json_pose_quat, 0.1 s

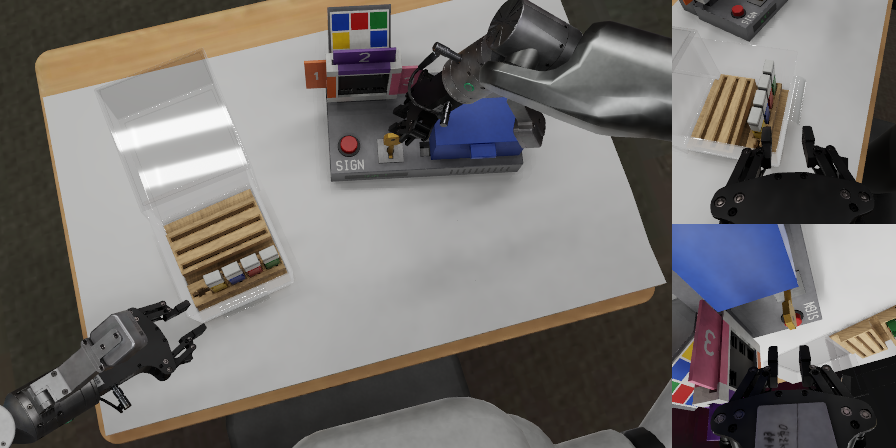R 454 -153 131, 14 41 -90, -86 50 9, 19. L 274 175 138, 33 -80 -50, -93 -36 -4, 28. Camera 116 32 1058, 24 -7 -97, -27 -96 0
{"right": {"position": [0.454, -0.153, 0.131], "rotation": [0.164, -0.480, 0.849, 0.148], "gripper": 0.019}, "left": {"position": [0.274, 0.175, 0.138], "rotation": [0.270, 0.707, -0.499, 0.422], "gripper": 0.028}}

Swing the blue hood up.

{"right": {"position": [0.448, -0.160, 0.136], "rotation": [0.185, -0.335, 0.903, 0.196], "gripper": 0.020}, "left": {"position": [0.289, 0.149, 0.153], "rotation": [0.239, 0.713, -0.544, 0.372], "gripper": 0.027}}
